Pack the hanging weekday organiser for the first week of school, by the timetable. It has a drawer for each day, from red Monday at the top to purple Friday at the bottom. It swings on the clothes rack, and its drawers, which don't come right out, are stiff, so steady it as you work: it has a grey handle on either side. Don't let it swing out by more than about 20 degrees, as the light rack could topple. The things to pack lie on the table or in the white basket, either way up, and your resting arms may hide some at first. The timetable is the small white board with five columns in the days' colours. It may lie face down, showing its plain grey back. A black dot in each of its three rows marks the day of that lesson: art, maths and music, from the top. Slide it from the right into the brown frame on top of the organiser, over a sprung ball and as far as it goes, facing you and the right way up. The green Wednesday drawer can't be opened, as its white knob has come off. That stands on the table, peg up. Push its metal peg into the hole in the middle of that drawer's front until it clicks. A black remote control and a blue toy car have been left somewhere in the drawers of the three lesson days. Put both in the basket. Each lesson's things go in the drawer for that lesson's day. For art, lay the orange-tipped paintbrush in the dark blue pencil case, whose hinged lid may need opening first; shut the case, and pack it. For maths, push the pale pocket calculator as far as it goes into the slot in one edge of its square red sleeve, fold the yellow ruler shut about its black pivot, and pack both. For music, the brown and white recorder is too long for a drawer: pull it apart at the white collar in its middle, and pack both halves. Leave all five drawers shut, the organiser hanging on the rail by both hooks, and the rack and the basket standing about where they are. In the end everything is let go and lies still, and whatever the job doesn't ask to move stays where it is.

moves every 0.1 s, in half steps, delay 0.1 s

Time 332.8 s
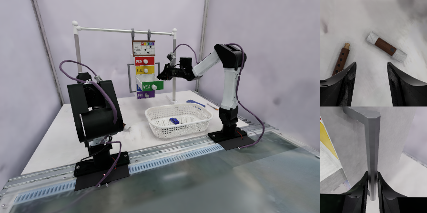C524 R495559501411500546546500589012 L431591424520553583598491482047

L469518515525542508500
L453522515528538508500
L460518513525534508500
L466504518528534510500
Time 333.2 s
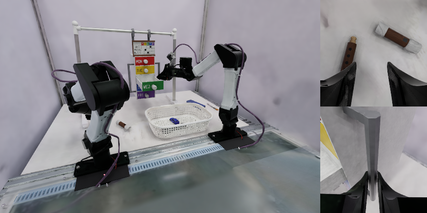C524 R495559501411500546546500589012 L424600423529552580595487473047

L469486524532532514500
L468488523529526512500
L477494515525522508500
L484494513522520505500
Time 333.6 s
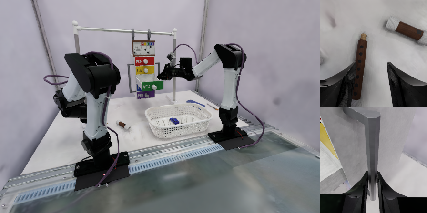C524 R495559501411500546546500589012 L418602424534548581593494465047

L490490512519518503500
L490488512517516501500
L492490512516514500500
L494490510517514499500
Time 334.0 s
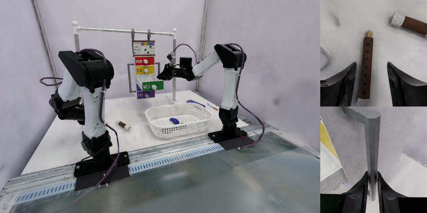C524 R495559501411500546546500589012 L415603425536548580592497461047

L494492510515512497500
L498490509515512497500
L502486510515510497500
L507482511515508497500
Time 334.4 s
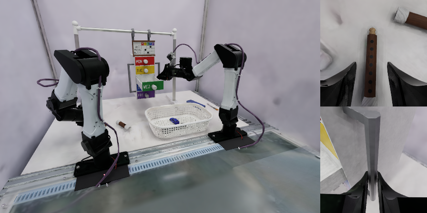C524 R495559501411500546546500589012 L413604424538548580591497459047

L507482511515508497500
L507482511514506496500
L507482511515506494500
L507482511512506495500
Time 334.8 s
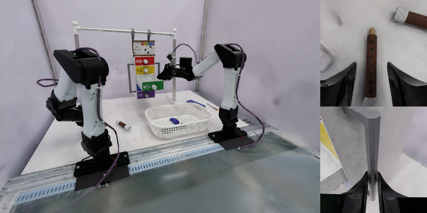C524 R495559501411500546546500589012 L414604425539546580590499457047

L505486510510504495500
L505490507505502497500
L503496503
hold
